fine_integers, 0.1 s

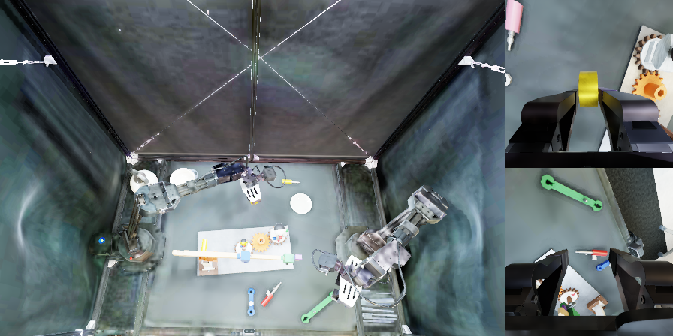R -173 -273 276, -20 23 -95, -84 46 29, 44. L 194 -11 121, -11 -25 -96, -91 -36 20, 17. Camera -232 12 1256, 45 -1 -90, 1 -100 2
-17255,-27299,27587,15417,-26359,-4722,4364,19411,-1135,12095,23848,-15942,729,1716

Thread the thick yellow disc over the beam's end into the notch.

-17247,-27308,27605,15416,-26359,-4722,4418,17265,6333,15955,24744,-14390,-2082,0
